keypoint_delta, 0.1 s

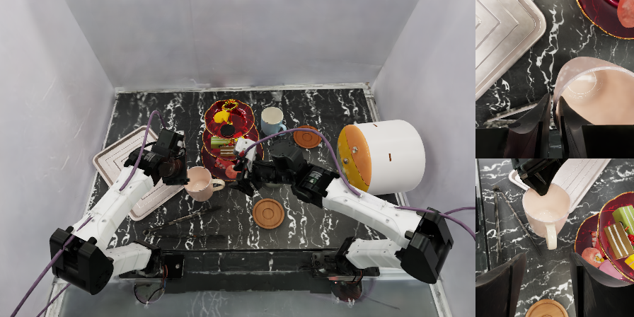R -30 727 366, -90 35 26, 26 -3 96, 50. L -191 815 399, 11 89 43, 99 -13 2, 6. Camera 965, -2 86 50, 100 3 0

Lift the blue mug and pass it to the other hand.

R565543537514530520532537514 L444490548475495518487493512
